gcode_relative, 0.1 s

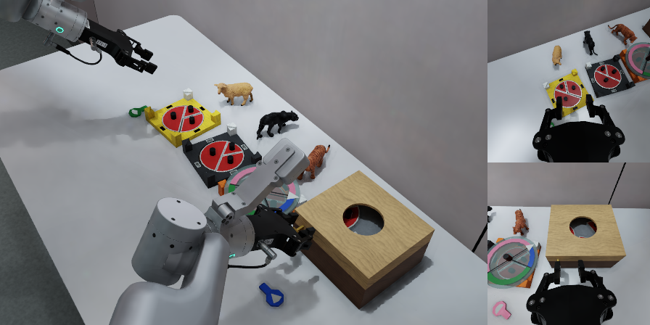R 535 -194 123, 83 6 -55, 8 -100 0, 29. L 520 253 183, 73 -23 -64, -31 -95 -1, 39. Camera 203 -529 717, 41 58 -70, 82 -57 0

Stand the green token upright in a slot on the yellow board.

T1 G91 G1 X-6.3 Y-11.1 Z3.8 A0.0 B1.3 C1.3 S30.3
T2 G91 G1 X-1.6 Y12.3 Z0.3 A-0.6 B-0.8 C3.9 S39.2
